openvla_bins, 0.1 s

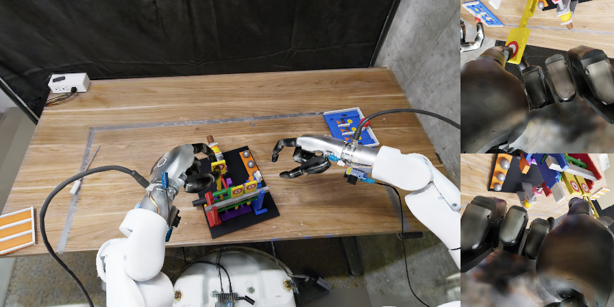R 126 35 746, -72 56 42, 31 79 -53, 36, tips -20 -143 240, -18 -187 241, 3 -143 142, 23 -147 143, 40 -148 124. L -28 24 670, 65 10 75, -46 -74 50, 6, tips -38 158 227, -39 172 227, -19 151 138, 1 153 133, 18 163 120. Camera 875, 0 -55 -83

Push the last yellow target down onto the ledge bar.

128 128 128 128 128 128 102 128 128 128 128 128 128 128 128 128 128 128 128 128 128 128 129 129 129 128 128 128 0 128 128 128 128 128 128 128 128 128 128 128 128 128 128 128
